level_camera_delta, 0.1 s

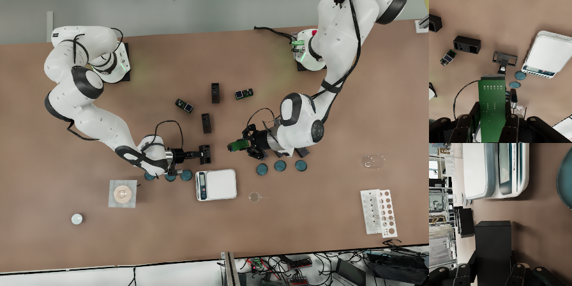R -51 1491 103, 88 47 8, -46 88 -4, 44. L 113 1195 125, -61 79 -5, 28 16 -95, 35. Camera 1525, 0 99 11, 100 0 0

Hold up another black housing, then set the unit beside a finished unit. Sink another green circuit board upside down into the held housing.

R501501499500499501460 L461478499492503498465
